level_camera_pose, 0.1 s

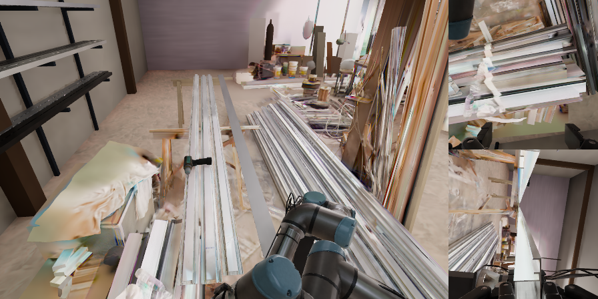R 219 931 613, 6 -1 100, -9 -100 0, 28. L -53 667 303, -49 86 12, -21 2 -98, 88. Camera 1855, 0 49 87, 100 0 0
R555733403506499600491400500028 L487667326451586512479502402088

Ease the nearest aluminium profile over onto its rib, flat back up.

R555734403506500600499400500000
